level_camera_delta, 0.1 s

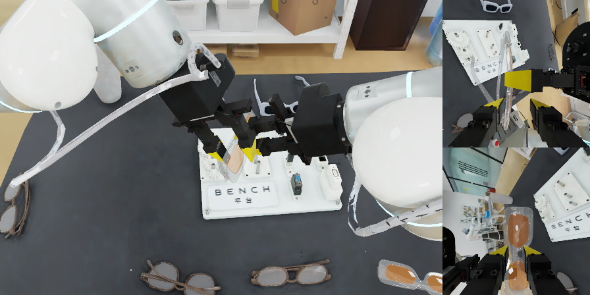R 40 453 406, -80 53 29, 50 85 -17, 23. L 25 442 365, 49 85 -17, 80 -52 -29, 44. Camera 685, 0 76 65, 100 0 0

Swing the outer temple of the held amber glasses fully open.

R499499500500500500477 L484507493499499500501
